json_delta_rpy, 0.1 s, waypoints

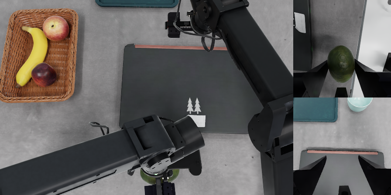R 522 -151 134, 45 0 -89, 0 -100 0, 84. L 160 -44 102, 2 -13 -99, -100 -6 -2, 58. Camera -3 -4 848, 42 -2 -91, -1 -100 1

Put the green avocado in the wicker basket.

{"right": {"position": {"x": 0.3, "y": 0.5, "z": 0.2}, "rotation": {"roll": 0.1, "pitch": -0.1, "yaw": 0.3}}, "left": {"position": {"x": 24.9, "y": 21.2, "z": 30.4}, "rotation": {"roll": -4.0, "pitch": 0.4, "yaw": 9.8}, "grip": 0.51}}
